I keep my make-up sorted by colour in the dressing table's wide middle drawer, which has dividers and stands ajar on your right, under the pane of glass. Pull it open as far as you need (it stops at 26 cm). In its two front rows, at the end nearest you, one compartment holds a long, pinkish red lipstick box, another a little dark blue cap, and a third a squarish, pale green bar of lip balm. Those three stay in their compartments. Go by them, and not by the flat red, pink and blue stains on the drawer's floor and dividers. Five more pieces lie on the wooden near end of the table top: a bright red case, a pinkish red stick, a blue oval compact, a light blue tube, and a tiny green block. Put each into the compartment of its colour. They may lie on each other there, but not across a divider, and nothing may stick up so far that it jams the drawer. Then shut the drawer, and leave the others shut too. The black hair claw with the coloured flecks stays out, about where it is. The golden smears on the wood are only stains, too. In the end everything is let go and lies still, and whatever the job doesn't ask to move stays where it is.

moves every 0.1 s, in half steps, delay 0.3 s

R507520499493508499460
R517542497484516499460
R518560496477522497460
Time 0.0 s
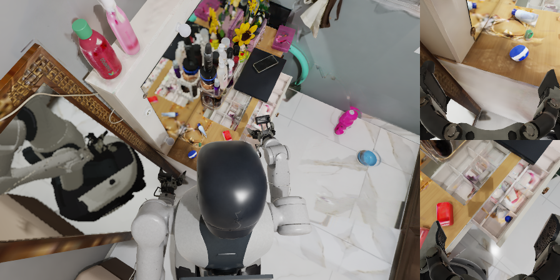C573 R562784359482557580598501521121e579778237 L446808303512525596599501488121e439744180

R521566496475524497460
R507542499484514501464
R510544499484516501478
R520560497477522500492
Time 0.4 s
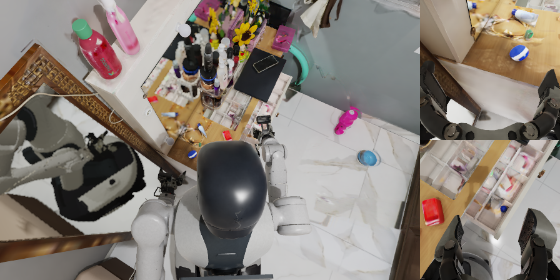C573 R566792358492565576600501510078e578779238 L446808303512525596599501488121e439744180

R510544499482514501500
R511542500483516503500
R520558497479524504500
R513544499483516503500
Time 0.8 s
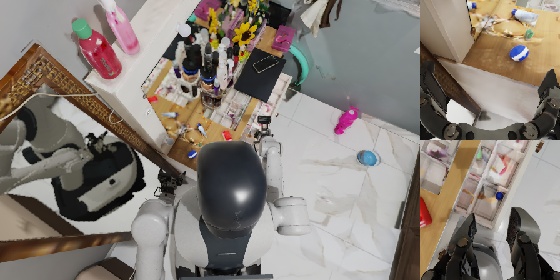C573 R570804357503576565600501495042e574779243 L446808303512525596599501488121e439744180

R514542500484516504500
R521558499479524504500
R516546496483516503500
R510544499487514504500
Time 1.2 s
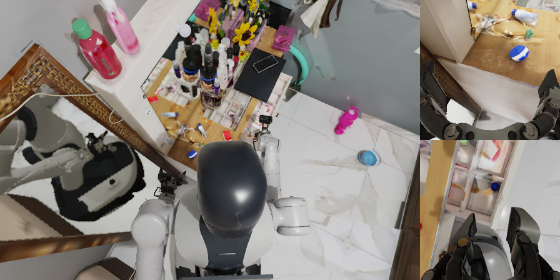C573 R573813357509583554598501482042e571779248 L446808303512525596599501488121e439744180

R517558497484518507500
R513548499486514506500
R507548501492510503500
R506562500493508504500
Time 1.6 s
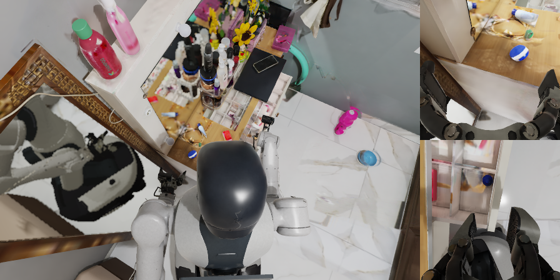C573 R577824356513589543595501469042e569779253 L446808303512525596599501488121e439744180

R503550494494506503500
R501548499
R499562501
R499548496
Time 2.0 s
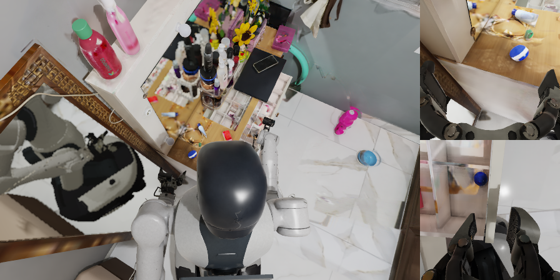C573 R579835356513592536593501462042e568779256 L446808303512525596599501488121e439744180

R510526490
R523516489
R540514478
R550508473
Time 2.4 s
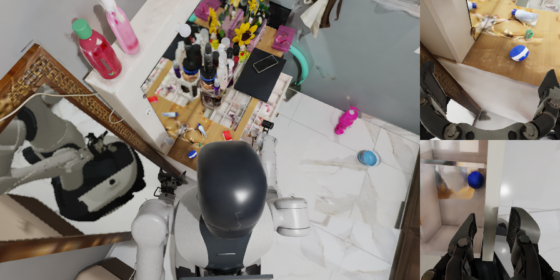C573 R579844356514592536592501462042e567779256 L446808303512525596599501488121e439744180

R567504465
R577504461
R575504462
R574504461
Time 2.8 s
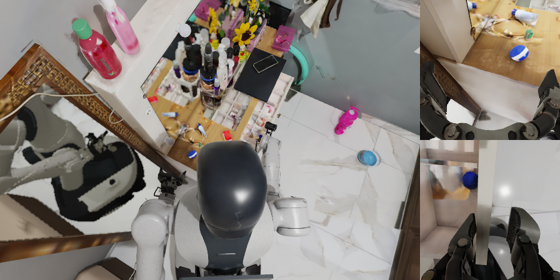C573 R584845353512592536593503462042e569779254 L446808303512525596599501488121e439744180

R574502461
R555502471
R541502479
R530502485
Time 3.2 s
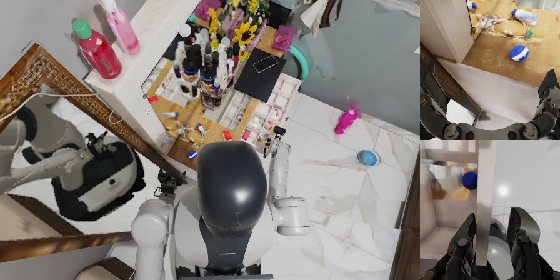C573 R598845346512592536593503462042e575779248 L446808303512525596599501488121e439744180

R518472490
R509442494
R489418517503498497500
R473410530506496497500
